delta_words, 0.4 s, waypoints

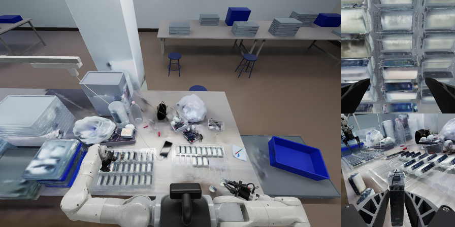R 417 1110 246, -81 23 54, 59 24 77, 21. L -475 1080 377, 0 100 0, 0 0 -100, 80. Camera 1202, 0 76 64, 100 0 0

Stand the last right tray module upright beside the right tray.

R left 10 down 8 away 1 tipaway 1 ccw 1 tipleft 1 close 16 L right 0
